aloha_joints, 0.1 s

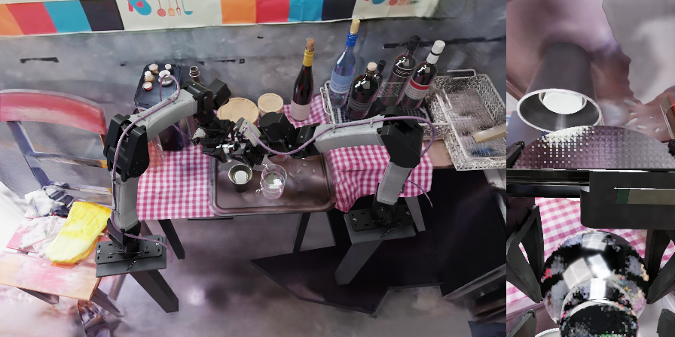R joints 63 95 62 2 0 0, 222 35 182, 39 76 -52, 89 -45 1, 63. L joints -45 113 101 -71 23 -109, 240 69 152, -20 -35 -92, 89 -46 -2, 74. Camera -446 76 1081, 54 -7 -84, -13 -99 0
[-0.788, 1.978, 1.764, -1.240, 0.395, -1.911, 0.83, 1.100, 1.663, 1.076, 0.041, 0.001, -0.004, 0.70]

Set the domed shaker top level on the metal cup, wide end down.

[-0.788, 1.978, 1.764, -1.240, 0.395, -1.911, 0.37, 1.101, 1.671, 1.079, 0.056, 0.006, 0.004, 0.69]
